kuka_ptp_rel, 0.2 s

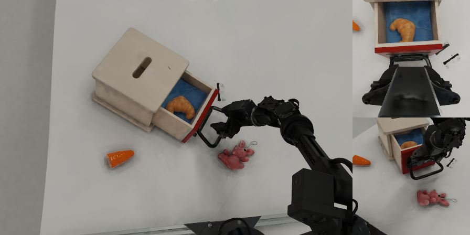R joints -16 2 41 45 45 -103, 281 -2 87, 29 41 -86, 81 -59 -1, 44. Camera -2 249 766, 38 -20 -90, -8 -98 18

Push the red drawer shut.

PTP_REL {A1 4.40, A2 2.90, A3 -1.40, A4 1.94, A5 -3.29, A6 0.71}
GRIP(45.0)
